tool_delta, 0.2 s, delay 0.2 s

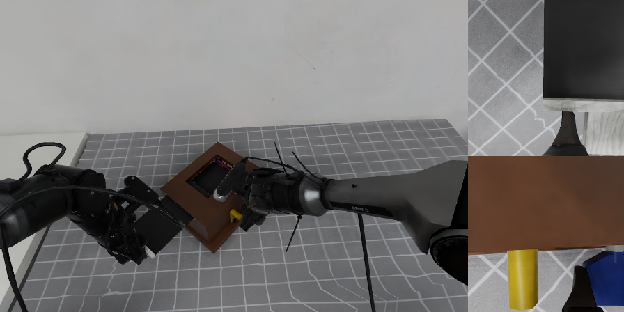R 43 543 323, 0 91 42, 62 -33 71, 39. L -218 495 205, 1 100 4, 75 1 -66, 45. Camera 597, -2 75 66, 100 3 0

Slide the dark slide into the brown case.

R500500500500500500461 L496500501499506499501
